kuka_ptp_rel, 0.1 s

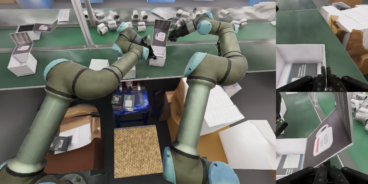R joints 67 -24 29 -84 -41 78, 907 -324 120, 19 74 -64, 97 -25 0, 0. L joints 59 -24 42 -126 -137 -113, 753 -211 83, -20 -74 -64, -97 26 0, 4. Camera 74 9 737, 51 -8 -86, -10 -99 4

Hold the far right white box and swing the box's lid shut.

R: PTP_REL {A1 -0.02, A2 -1.40, A3 2.13, A4 -0.66, A5 0.00, A6 -0.07}
L: GRIP(0.0)
